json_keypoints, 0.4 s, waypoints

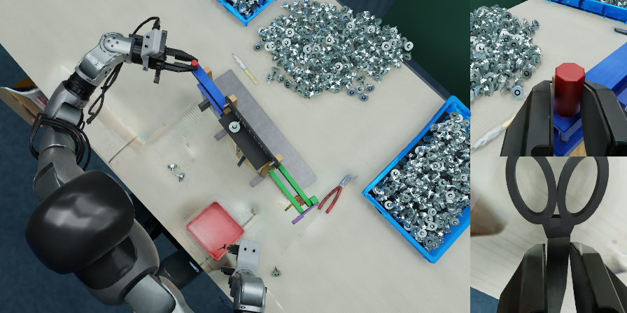R 119 -246 24, 0 2 -100, 56 -83 -1, 11. L 369 180 203, 60 -77 -20, -79 -61 -1, 14. Camera 201 -133 1013, 11 12 -99, 72 -69 0
{"right": {"points": [118.9, -248.0, 143.6, 110.4, -233.0, 23.8, 127.9, -258.9, 23.4]}, "left": {"points": [296.7, 273.2, 227.7, 355.6, 170.2, 203.1, 382.1, 190.7, 203.6]}}

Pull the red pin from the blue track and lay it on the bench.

{"right": {"points": [120.9, -251.2, 134.1, 116.3, -242.0, 14.1, 127.2, -258.7, 14.1]}, "left": {"points": [296.7, 273.3, 227.7, 360.9, 174.4, 203.2, 376.7, 186.7, 203.5]}}
